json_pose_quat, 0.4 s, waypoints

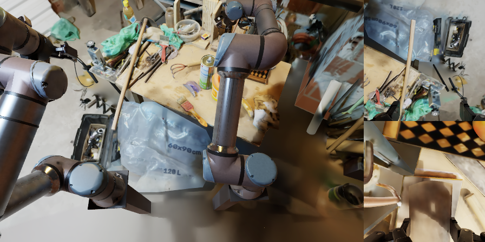R 833 -331 77, -1 1 -100, -97 26 1, 60. L 372 371 426, 47 1 -88, 0 100 1, 87. Camera -177 -30 962, 47 -1 -89, -5 -100 -2
{"right": {"position": [0.833, -0.331, 0.077], "rotation": [0.000, 0.607, -0.794, -0.004], "gripper": 0.060}, "left": {"position": [0.372, 0.371, 0.426], "rotation": [0.240, -0.002, 0.971, 0.004], "gripper": 0.087}}

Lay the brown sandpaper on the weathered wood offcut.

{"right": {"position": [0.835, -0.325, 0.051], "rotation": [0.000, 0.608, -0.794, -0.005], "gripper": 0.020}, "left": {"gripper": 0.088}}
